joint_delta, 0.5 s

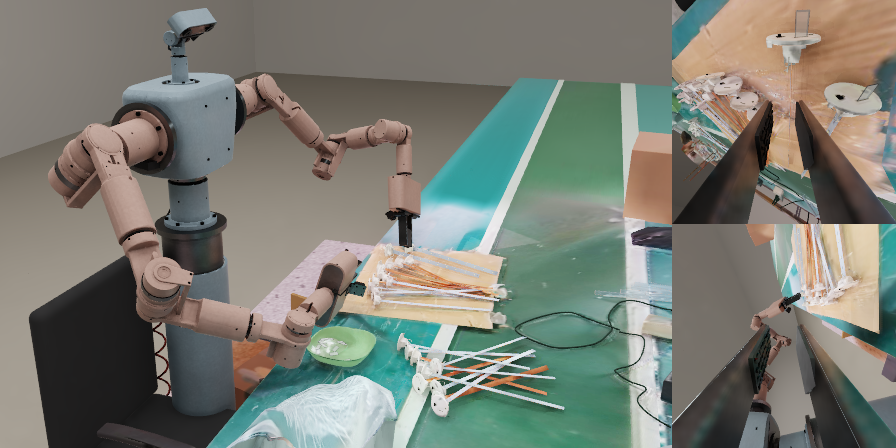R joints -47 62 28 -59 149 63 -1, 470 -79 161, 0 100 -6, -30 -5 -95, 24. L joints -114 -52 116 -104 -65 83 158, 479 379 59, 17 -47 -87, 22 88 -43, 21. Camera 978 -1621 863, -32 88 -34, 94 34 0

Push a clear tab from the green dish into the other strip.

R500500500500500500500501 L420519489512450552487501
